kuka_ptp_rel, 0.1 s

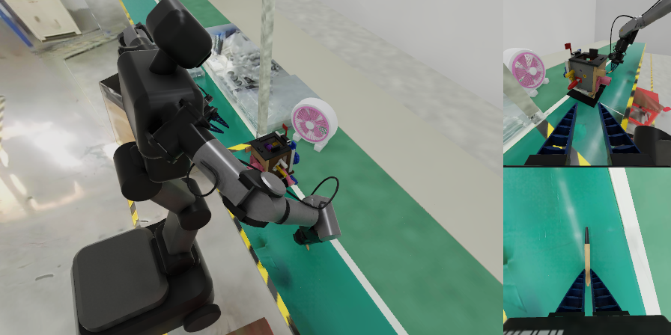R joints -37 -72 61 -62 69 -51 0, 341 -430 13, 8 26 -96, 96 -27 1, 8. L joints -2 85 -64 -131 -122 28 -67, 233 114 199, 55 -79 -27, -81 -58 2, 38. Camera -130 -892 1081, 31 62 -73, 90 -43 1

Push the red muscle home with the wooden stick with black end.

R: GRIP(22.0)
L: GRIP(38.4)
